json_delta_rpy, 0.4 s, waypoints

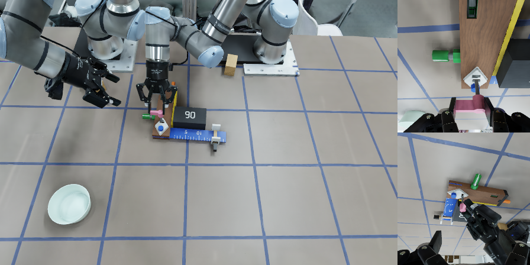R 409 -209 217, -13 66 -74, -98 -19 0, 87. L 390 -109 96, 62 -5 -78, 6 100 -2, 45. Camera 891 -2 803, -51 5 -86, 1 100 5

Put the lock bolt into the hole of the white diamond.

{"right": {"position": {"x": -0.2, "y": 0.0, "z": -0.1}, "rotation": {"roll": 0.5, "pitch": -0.3, "yaw": 0.1}, "grip": 1.00}, "left": {"position": {"x": -0.8, "y": 1.2, "z": -7.0}, "rotation": {"roll": 0.3, "pitch": 0.2, "yaw": 0.0}, "grip": 0.06}}
